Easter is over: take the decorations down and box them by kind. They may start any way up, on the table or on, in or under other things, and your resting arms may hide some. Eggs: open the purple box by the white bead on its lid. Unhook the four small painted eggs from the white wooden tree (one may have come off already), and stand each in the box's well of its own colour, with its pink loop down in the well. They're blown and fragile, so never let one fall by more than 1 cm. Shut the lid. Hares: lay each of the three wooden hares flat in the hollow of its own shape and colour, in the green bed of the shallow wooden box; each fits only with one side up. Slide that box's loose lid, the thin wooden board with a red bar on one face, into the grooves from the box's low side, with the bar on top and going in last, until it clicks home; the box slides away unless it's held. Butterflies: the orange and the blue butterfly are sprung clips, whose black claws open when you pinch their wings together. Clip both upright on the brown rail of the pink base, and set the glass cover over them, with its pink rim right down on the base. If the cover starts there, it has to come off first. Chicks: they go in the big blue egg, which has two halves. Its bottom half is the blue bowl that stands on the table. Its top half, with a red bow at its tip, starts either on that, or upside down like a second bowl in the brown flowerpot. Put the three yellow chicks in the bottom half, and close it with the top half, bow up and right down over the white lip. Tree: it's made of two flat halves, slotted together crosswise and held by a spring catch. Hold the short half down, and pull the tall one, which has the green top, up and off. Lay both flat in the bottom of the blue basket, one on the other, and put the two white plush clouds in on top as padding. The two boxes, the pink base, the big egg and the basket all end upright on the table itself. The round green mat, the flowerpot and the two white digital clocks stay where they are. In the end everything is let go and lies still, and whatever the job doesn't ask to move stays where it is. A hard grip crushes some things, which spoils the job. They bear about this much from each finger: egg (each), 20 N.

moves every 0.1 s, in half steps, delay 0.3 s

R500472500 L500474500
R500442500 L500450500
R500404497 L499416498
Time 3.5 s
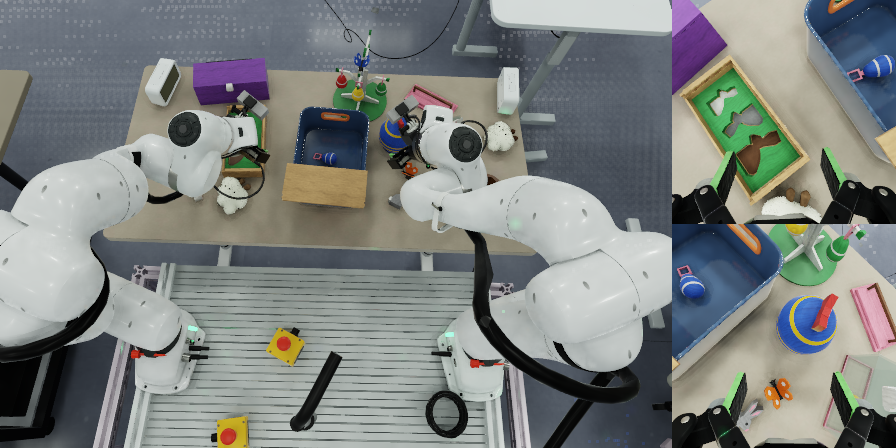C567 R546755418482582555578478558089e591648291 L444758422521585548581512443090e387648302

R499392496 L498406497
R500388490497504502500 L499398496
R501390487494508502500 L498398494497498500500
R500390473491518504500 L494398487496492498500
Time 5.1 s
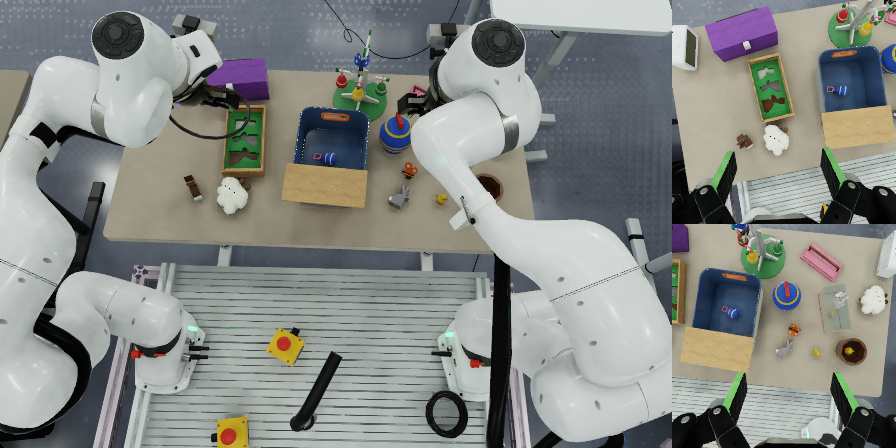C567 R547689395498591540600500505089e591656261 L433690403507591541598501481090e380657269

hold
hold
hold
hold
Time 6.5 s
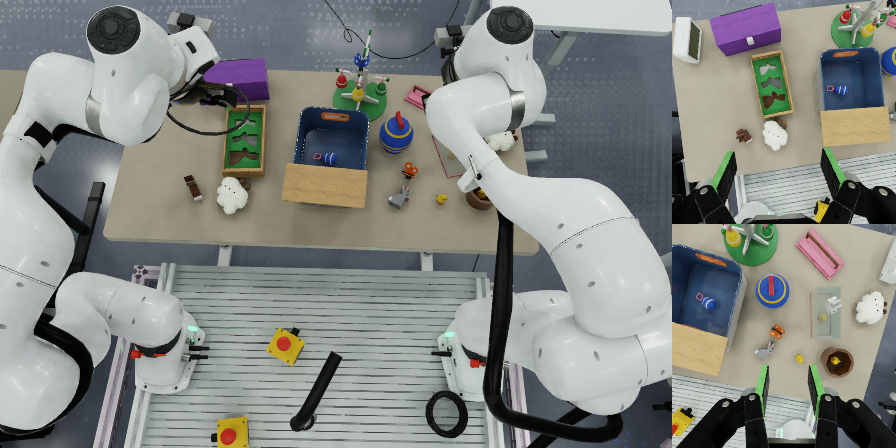C567 R560705407498596529598496519044e591651274 L432689402507591540599500483090e380657269

R551574562482478495500
R548576562482478495500
R547578560482480495500
R546576555484482499500
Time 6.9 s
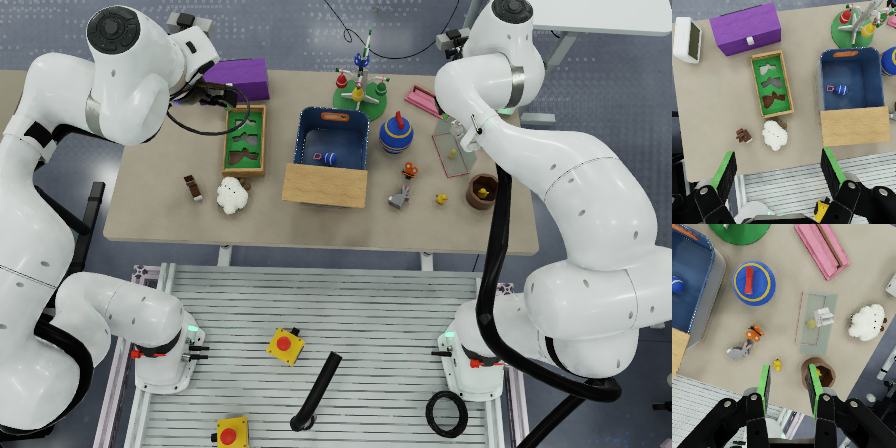C567 R571721420499599516594495535043e591648292 L432689402507591540599500483090e380657269

R544572552486484498500
R529558538490488500500
R518548529493492500500
R508522511
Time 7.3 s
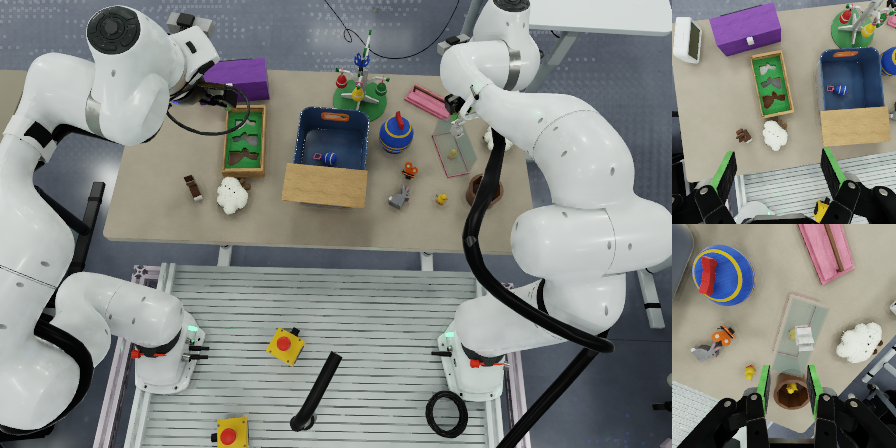C567 R581738431500600504587498549043e590650312 L432689402507591540599500483090e380657269

R501506504
R497498500
hold
R496502498
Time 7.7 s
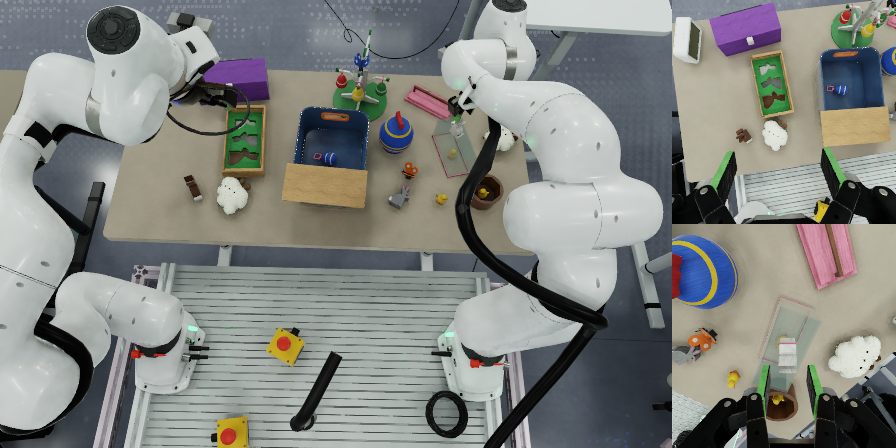C567 R585746436500600500585500553043e590652321 L432689402507591540599500483090e380657269

hold
hold
hold
hold
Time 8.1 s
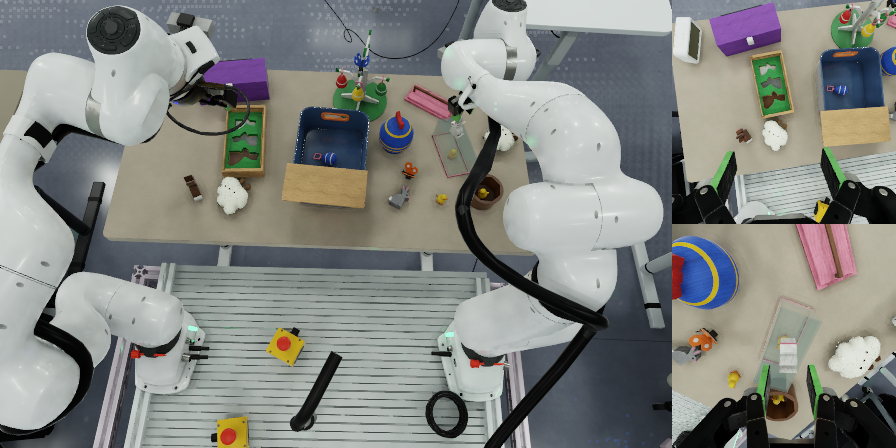C567 R585746436500600500585500553043e590652321 L432689402507591540599500483090e380657269

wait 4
R501520502
R502540503
R502550503
R500542503
R500526500
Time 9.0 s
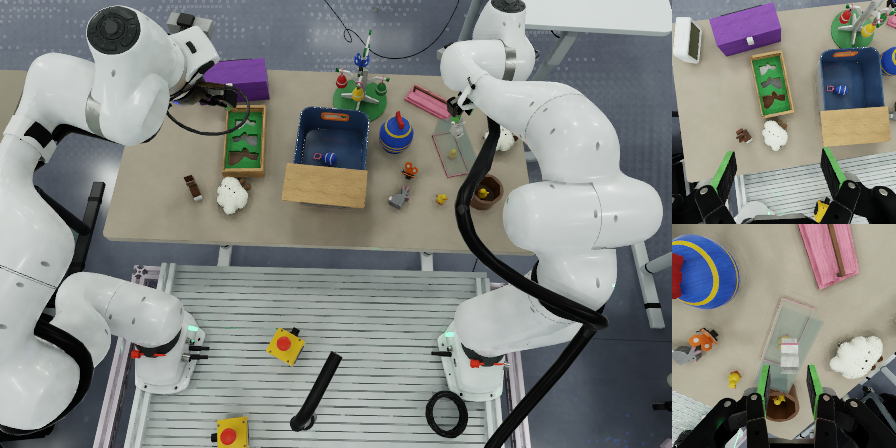C567 R585748436500600499585501553043e590652321 L432689402507591540599500483090e380657269

R498522501
R500512503
R500504503
hold
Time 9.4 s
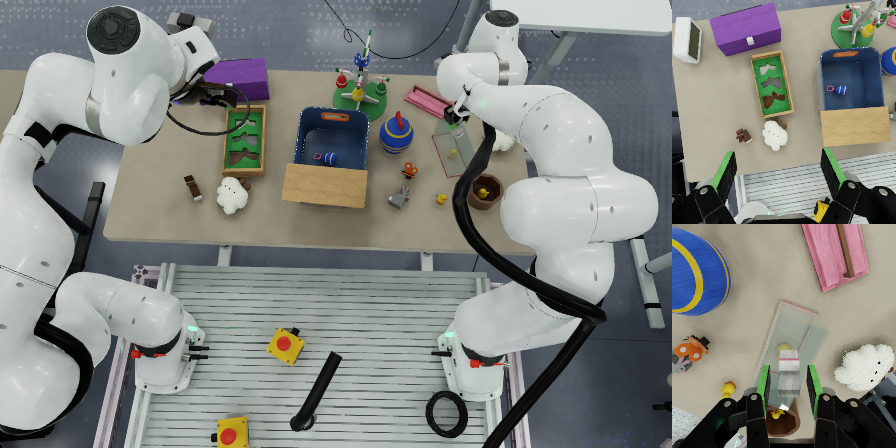C567 R585756436500600499585501553043e590653324 L432689402507591540599500483090e380657269

hold
hold
R500500500500500500460 L506514513500516500460
R500500500500500500460 L514528524501532502460
R500500500500500500460 L520556542502548499463
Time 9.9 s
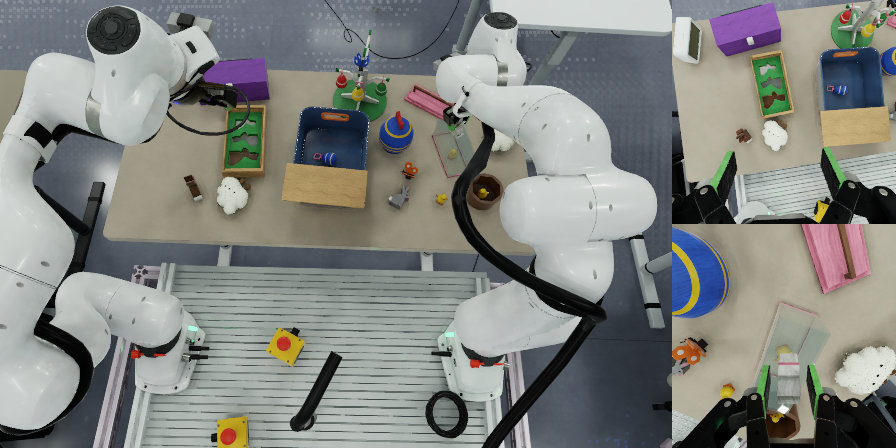C567 R585757436500600500585501553043e590653324 L432689402507591540599500483090e380657269

R500500500500500500470 L523570550504558499474
R502500499500500500477 L521574551508562497484
R502500499500500500478 L522570548510562498495
R500478500500500500478 L524564544513560498500
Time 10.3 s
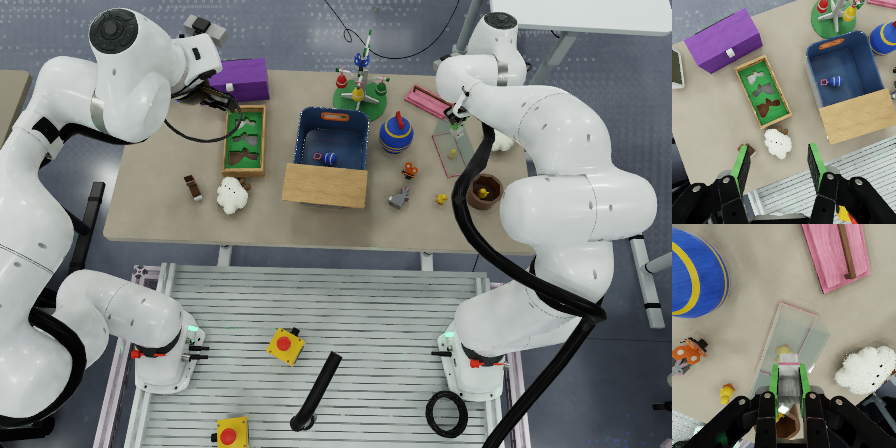C567 R585757436500600500585501553023e590653324 L435697408516591538590502457060e377655274

R497456500 L524564544515558497500
R472440498499502506490 L523562543517554496500
R447444498500504510490 L520562542517552496500
R416456498499504516490 L523562540518548497500
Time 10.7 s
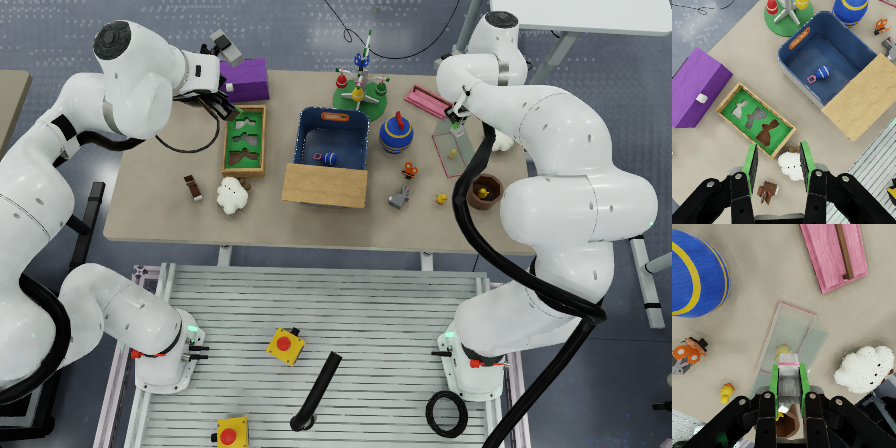C567 R585754436500600500585500553023e590653324 L440711417534588535562507422049e372652285

R403460497499506520490 L526562540517546496500
R394464499499508523490 L525556536517538496500
R394468499501508522490 L522548531514532495500
R391474498499506523490 L516524516508516497500
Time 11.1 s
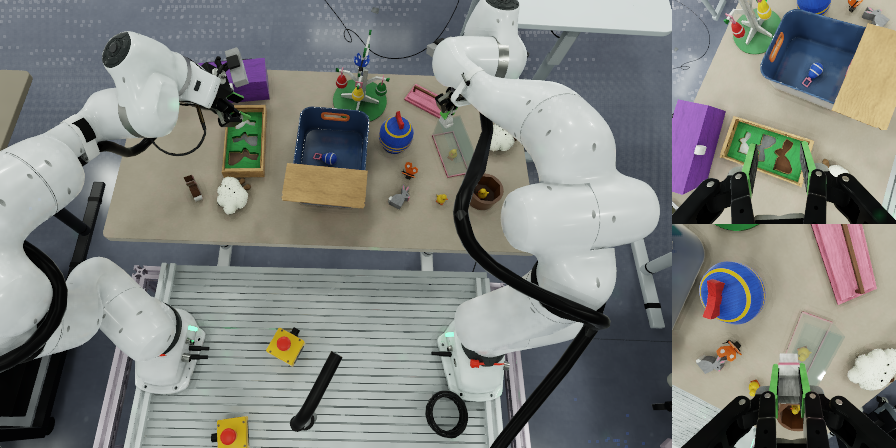C567 R572743436490600500586508551023e589652321 L444725425548583530529518406049e370650298

R390478499497508524490 L507506507
R392482503498508526490 L503494500
R390486504498508526490
R389488502498508528490
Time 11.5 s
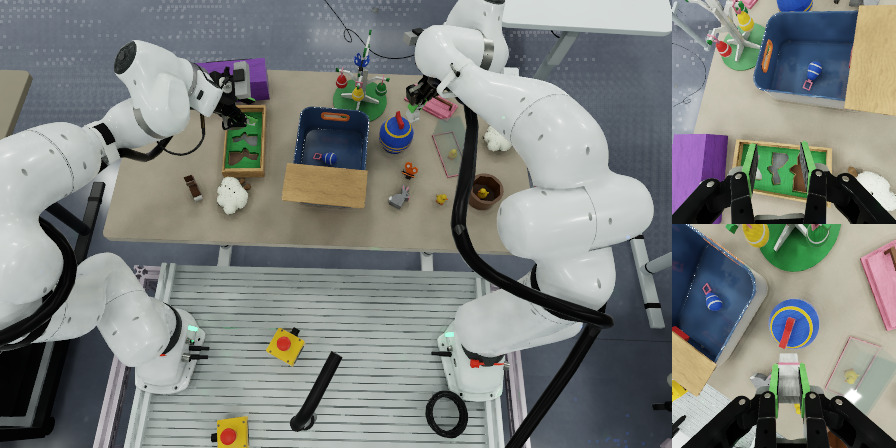C567 R549737436473596501586523546023e587652321 L447733430555579528513525404049e372650307

R389488502498508528490
R390492504497508527490
R386494502497508527490
R386496502497508527490
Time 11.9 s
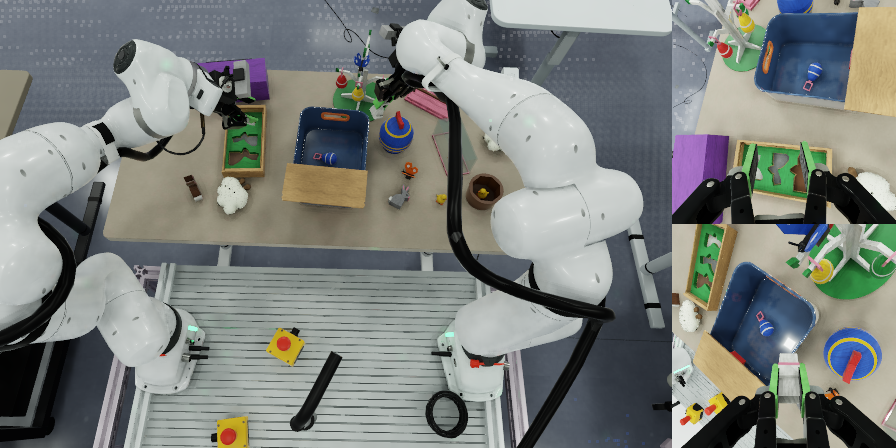C567 R525733436455589502582541541023e584653322 L447732430555579528513525404049e372650307

R389498502497506527490
R389502502496506525490
R387502506496506525490
R389508505497506524490
